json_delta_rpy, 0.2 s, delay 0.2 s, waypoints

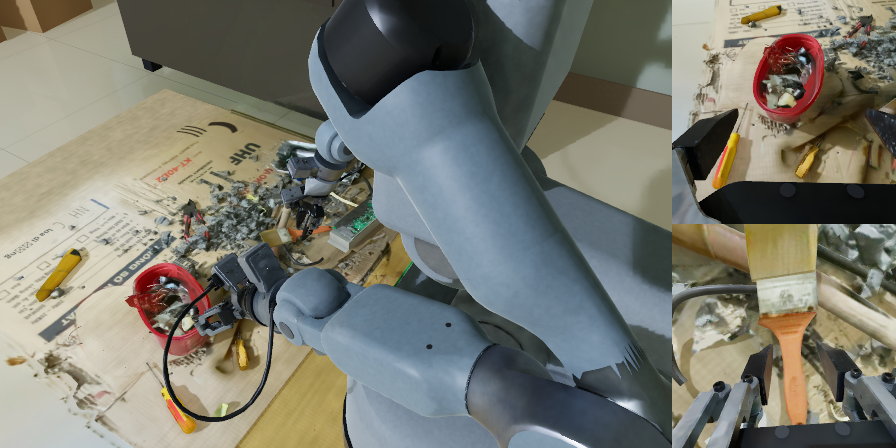R 381 -161 26, 29 12 -95, 79 -59 17, 41. L 290 214 209, 79 -11 -61, -14 -99 0, 101. Camera -171 566 892, 39 -62 -68, -85 -53 0

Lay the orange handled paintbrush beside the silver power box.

{"right": {"position": {"x": -2.8, "y": 0.3, "z": -4.1}, "rotation": {"roll": -0.1, "pitch": 0.3, "yaw": 0.1}, "grip": 0.00}}
